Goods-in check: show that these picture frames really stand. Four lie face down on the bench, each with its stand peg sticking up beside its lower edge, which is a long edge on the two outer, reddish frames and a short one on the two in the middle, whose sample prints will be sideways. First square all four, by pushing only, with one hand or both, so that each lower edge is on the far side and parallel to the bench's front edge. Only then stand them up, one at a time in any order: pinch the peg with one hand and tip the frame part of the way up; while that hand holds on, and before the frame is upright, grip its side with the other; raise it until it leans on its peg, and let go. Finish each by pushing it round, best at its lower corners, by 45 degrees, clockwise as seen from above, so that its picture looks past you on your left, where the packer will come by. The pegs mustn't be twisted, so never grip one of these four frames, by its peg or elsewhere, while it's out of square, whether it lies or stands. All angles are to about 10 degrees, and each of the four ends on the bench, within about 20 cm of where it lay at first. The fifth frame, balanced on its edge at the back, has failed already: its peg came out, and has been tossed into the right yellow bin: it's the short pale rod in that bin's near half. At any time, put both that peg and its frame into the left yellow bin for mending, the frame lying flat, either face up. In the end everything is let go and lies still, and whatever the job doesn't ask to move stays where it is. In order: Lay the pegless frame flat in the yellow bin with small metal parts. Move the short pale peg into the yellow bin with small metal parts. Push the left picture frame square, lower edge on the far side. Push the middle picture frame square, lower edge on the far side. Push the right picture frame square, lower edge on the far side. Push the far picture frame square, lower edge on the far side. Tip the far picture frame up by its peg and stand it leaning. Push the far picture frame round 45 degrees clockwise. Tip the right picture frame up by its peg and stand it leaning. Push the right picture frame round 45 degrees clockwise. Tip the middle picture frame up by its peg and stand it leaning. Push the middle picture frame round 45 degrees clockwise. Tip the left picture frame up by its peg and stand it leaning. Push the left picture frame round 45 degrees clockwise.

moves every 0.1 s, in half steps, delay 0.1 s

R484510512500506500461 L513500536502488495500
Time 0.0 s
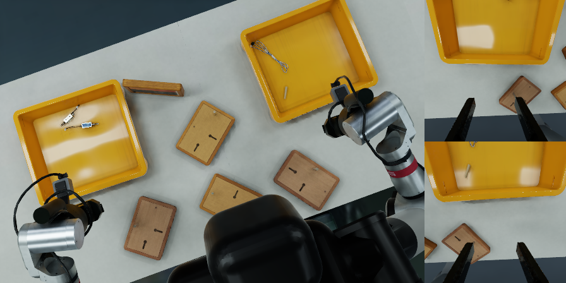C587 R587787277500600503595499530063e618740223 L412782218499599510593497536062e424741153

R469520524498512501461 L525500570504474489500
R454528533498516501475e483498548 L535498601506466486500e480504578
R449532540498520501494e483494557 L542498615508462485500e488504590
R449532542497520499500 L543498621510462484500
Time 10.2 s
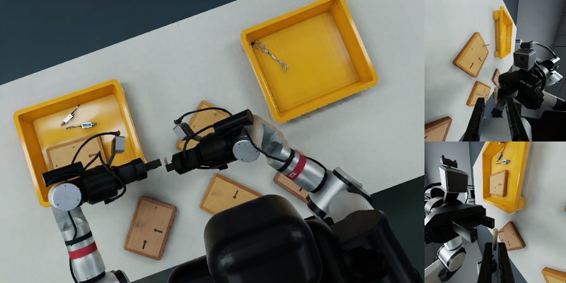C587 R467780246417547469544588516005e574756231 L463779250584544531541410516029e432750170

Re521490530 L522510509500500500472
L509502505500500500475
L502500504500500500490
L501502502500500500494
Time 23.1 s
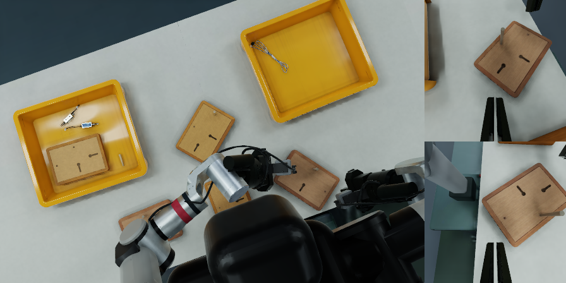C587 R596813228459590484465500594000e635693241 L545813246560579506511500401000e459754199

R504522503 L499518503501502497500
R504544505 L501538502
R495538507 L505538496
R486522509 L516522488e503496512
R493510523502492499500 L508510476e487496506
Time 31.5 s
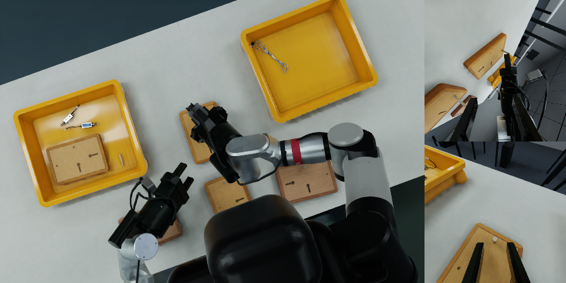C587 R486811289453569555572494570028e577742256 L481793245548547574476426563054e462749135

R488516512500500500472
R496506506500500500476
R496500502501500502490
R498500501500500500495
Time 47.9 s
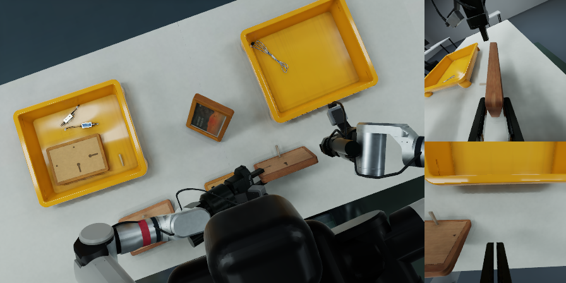C587 R589796267496599515594498533000e632687246 L537802242582539542534527410022e431745196

R453522425529460524500e525538464 L467500529451500481490
R396534415527460529500e538602441 L467502529451498481490
R377538420526466527500e536634423 L468502526448496481490
R382534431524474522500e518634418 L476504523459498484490
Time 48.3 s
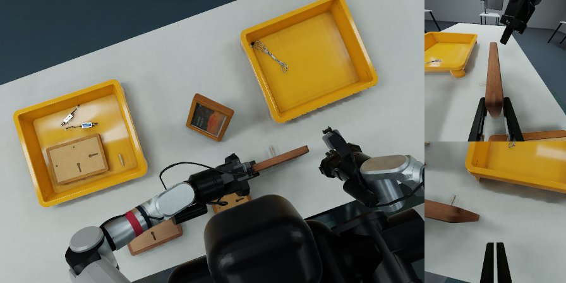C587 R579801255475592530583504556000e635691238 L530801247588540527535486407022e430744195

R393534441522478518500 L483508519470500488490
R399536442519478517500 L492504511486500494540
R399536442519478517500 L498500505497500499540
R399534442521476516500 L480490496500500500534e480486501
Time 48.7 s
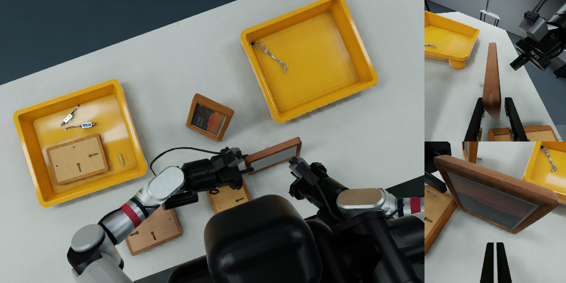C587 R555807243456581539570504571000e635716222 L527802250590538520533468411039e430744196

R399534442521476516500 L460482491500500500514
R412538460515482513500 L437476484
R425542478511486508500e453560458 L429466477
R451534504507492505500e464542480 L434466470
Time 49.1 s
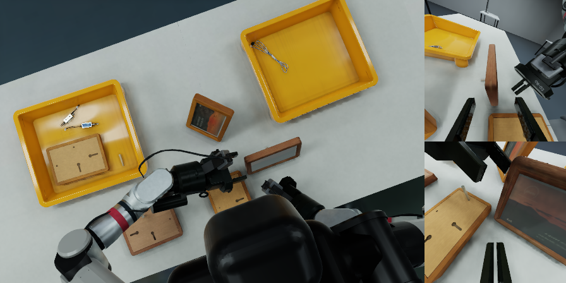C587 R535815233442570541558501582000e627733211 L518798247590538520533468411062e424739194

R476528518 L449466464
R493516517 L473482477
R499506507 L492496493
R504502503
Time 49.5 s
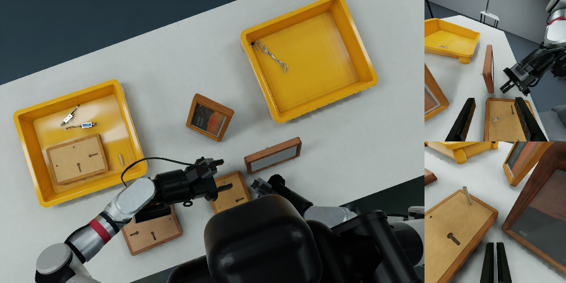C587 R530819235439568541556501583000e622739209 L510792242590538520533468411062e416733188

hold
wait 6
R497504512
R493508526502502499500
R488504535502508499500
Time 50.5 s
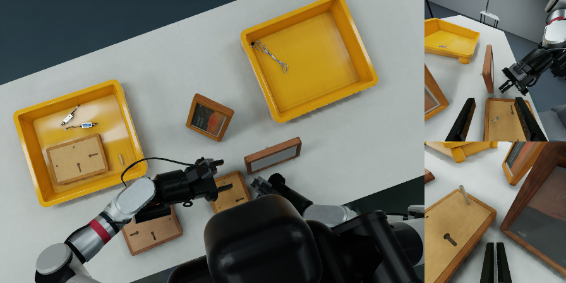C587 R530820236440568541556500583000e622739210 L510792242590538520533468411062e416733188

R484500532500514500500
R481500538500518500500
R479500544500522500500
R481498547500524500500
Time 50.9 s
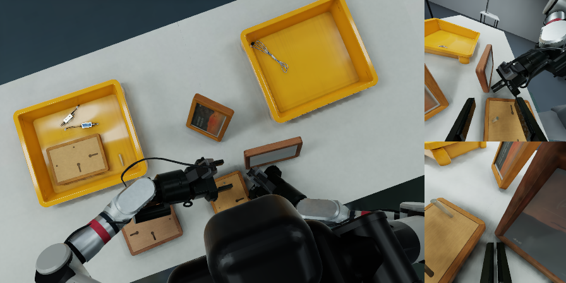C587 R527820244445569548565499576000e618743211 L510792242590538520533468411062e416733188

R485498547500524500500
R490500549501522502500
R492500548501522502500
R497500548500524500500
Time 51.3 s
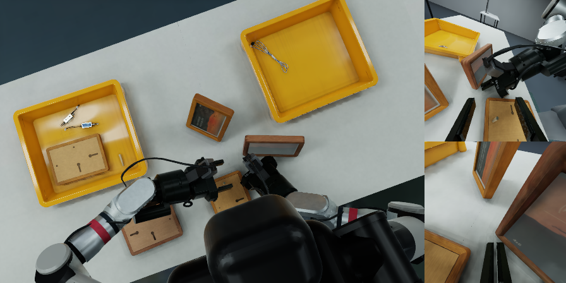C587 R524820254454568556577499564000e611747210 L510792242590538520533468411062e416733188

R497500548500524500500
R501500548500524500500
R504500549500524500500
R504500540500520500500
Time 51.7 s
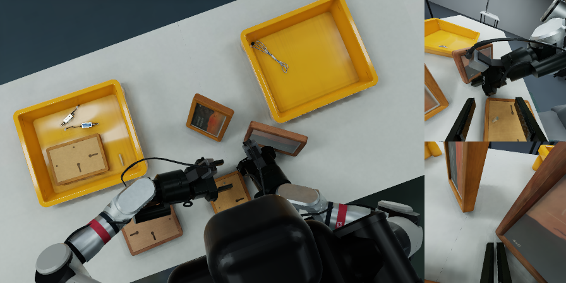C587 R525820264465569564587499549000e606751210 L510792242590538520533468411062e416733188

R503498530500514500500
R494490496498508501500 L484504481520500508493
R485480469 L468506462541500516493
R476450445500492504500 L455510444553500521496
